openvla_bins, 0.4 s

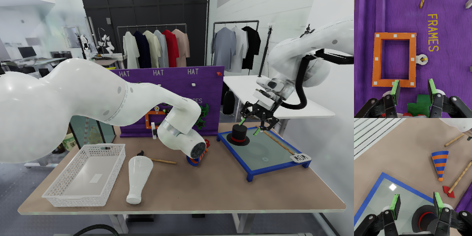R 296 48 659, -53 82 23, -67 -57 48, 60. L -59 -10 835, -40 -36 84, -5 -91 -41, 52. Camera 558, -4 -87 -48

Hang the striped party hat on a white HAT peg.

102 140 144 128 128 127 189 108 130 97 136 139 103 187
